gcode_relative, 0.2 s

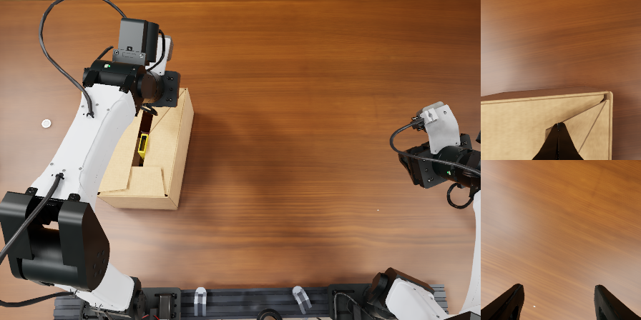R 269 -307 178, 46 18 -87, 35 -94 -1, 49. L 418 182 165, 42 -7 -91, -13 -99 2, 0. Camera 32 32 908, 30 -1 -95, -2 -100 0

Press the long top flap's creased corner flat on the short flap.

T1 G91 G1 X0.0 Y0.0 Z0.0 A0.0 B0.0 C0.0 S49.9
T2 G91 G1 X-0.2 Y-0.5 Z0.2 A-0.1 B0.1 C-0.1 S0.0
